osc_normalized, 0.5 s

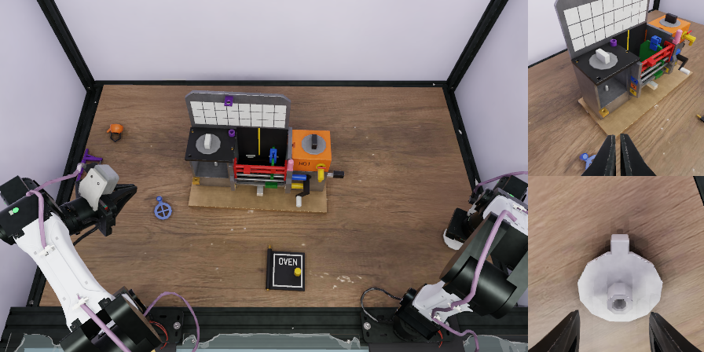R 208 -468 39, 16 -9 -98, -47 -88 0, 44. L 213 288 267, 66 -65 -37, -70 -72 0, 2. Camera -178 25 979, 51 -1 -86, 0 -100 1

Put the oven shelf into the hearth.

[0.015, -0.008, -0.073, 0.003, 0.004, -0.004, 0.10, 0.000, 0.000, 0.000, 0.000, 0.000, 0.000, 0.96]
